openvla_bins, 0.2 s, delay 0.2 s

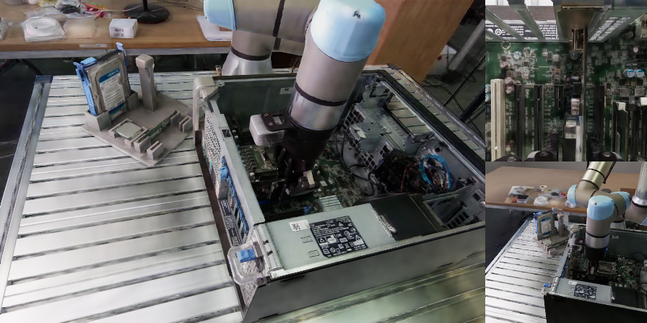R 76 48 554, -14 68 72, -28 -73 63, 25. Camera 498, 13 -68 -72

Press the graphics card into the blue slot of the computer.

134 105 104 128 128 128 106
